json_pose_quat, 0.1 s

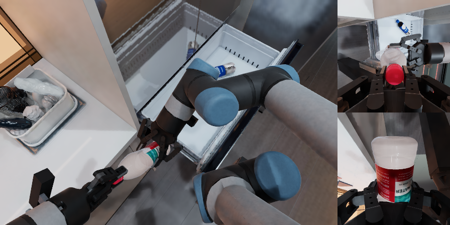R 295 -97 444, 4 79 -62, -100 5 0, 50. L 298 -2 530, -4 -76 -65, -3 -65 76, 27. Camera 146 -20 1057, 28 -33 -90, -78 -62 -2
{"right": {"position": [0.295, -0.097, 0.444], "rotation": [0.318, -0.619, 0.652, 0.302], "gripper": 0.050}, "left": {"position": [0.298, -0.002, 0.530], "rotation": [0.420, 0.907, -0.024, -0.013], "gripper": 0.027}}

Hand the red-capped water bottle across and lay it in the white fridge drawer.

{"right": {"rotation": [0.318, -0.618, 0.652, 0.302], "gripper": 0.010}, "left": {"gripper": 0.067}}
